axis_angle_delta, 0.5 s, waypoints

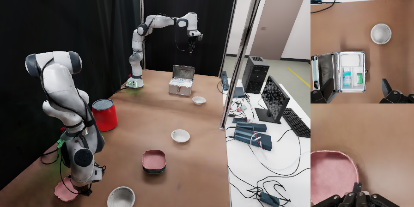R 258 -830 42, -35 6 -93, 92 -17 -35, 2. L 620 462 466, 8 3 -100, -4 -100 -3, 87. Camera 782 -1179 875, -27 82 -51, 95 31 0

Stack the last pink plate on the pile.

right position: 0.0 0.1 5.3; rotation: 0.80 0.45 0.40 0.2; gripper: 0.0
left gripper: 8.7
